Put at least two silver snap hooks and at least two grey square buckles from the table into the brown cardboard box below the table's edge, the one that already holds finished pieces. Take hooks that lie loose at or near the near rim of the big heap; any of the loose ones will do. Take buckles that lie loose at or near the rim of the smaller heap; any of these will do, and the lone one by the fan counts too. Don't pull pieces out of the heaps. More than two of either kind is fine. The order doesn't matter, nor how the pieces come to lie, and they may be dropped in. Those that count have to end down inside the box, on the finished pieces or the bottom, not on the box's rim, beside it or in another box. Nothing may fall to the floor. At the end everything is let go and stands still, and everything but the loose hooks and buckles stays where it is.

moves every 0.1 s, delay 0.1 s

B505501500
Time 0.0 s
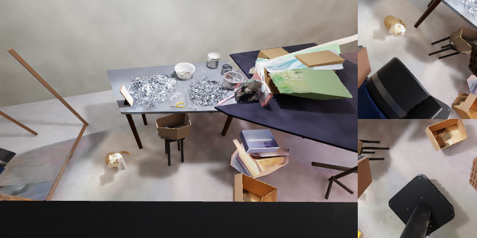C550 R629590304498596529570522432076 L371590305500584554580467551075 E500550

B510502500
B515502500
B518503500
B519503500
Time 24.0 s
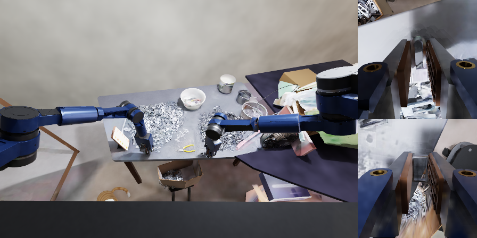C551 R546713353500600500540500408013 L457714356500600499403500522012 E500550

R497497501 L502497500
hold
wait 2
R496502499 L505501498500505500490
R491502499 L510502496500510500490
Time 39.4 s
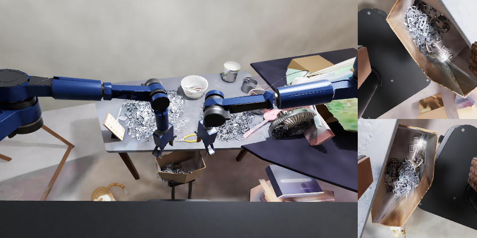C551 R530670343500600500540500409075 L483671340499600500559500581074 E500550

hold
hold
hold
hold
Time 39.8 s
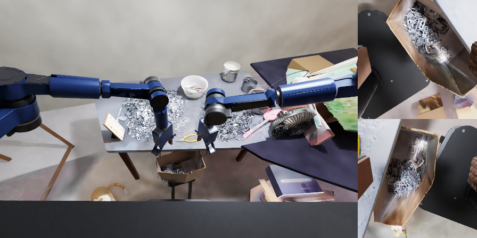C551 R530670343500600500540500409075 L483671340499600500559500580074 E500550

hold
hold
hold
hold
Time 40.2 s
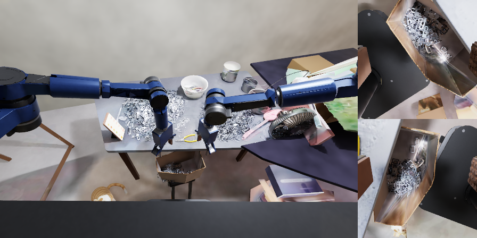C551 R530670343500600500540500409075 L483671340499600500559500580074 E500550

hold
hold
hold
hold
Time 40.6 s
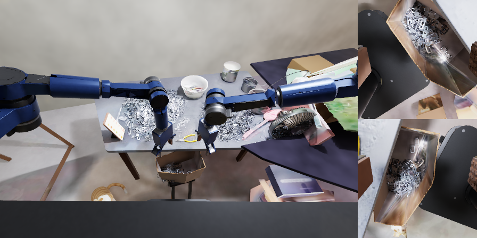C551 R530670343500600500540500409075 L483671340499600500559500580074 E500550

hold
hold
hold
hold
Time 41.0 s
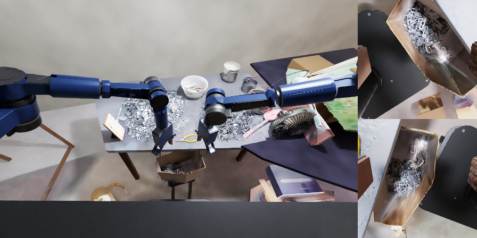C551 R530670343500600500540500409075 L483671340499600500559500580074 E500550

done
